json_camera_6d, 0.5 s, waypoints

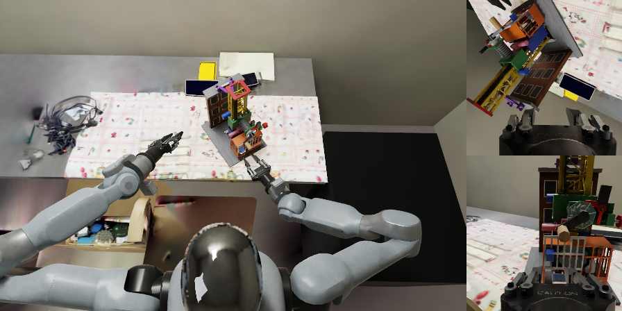R 61 6 1237, -51 -64 58, 85 -48 21, 35. L -206 -77 1051, 38 -54 75, -85 11 51, 50. Camera 1221, 0 -43 -90
{"right": {"position": [0.061, 0.006, 1.237], "rotation": [-0.143, -0.597, -0.789, 0.848, -0.485, 0.213], "gripper": 0.035}, "left": {"position": [-0.206, -0.077, 1.051], "rotation": [0.361, 0.835, 0.415, -0.851, 0.113, 0.513], "gripper": 0.050}}

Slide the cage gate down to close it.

{"right": {"position": [0.051, -0.004, 1.229], "rotation": [-0.135, -0.593, -0.794, 0.846, -0.486, 0.220], "gripper": 0.035}, "left": {"position": [-0.206, -0.077, 1.051], "rotation": [0.363, 0.834, 0.415, -0.850, 0.113, 0.515], "gripper": 0.050}}
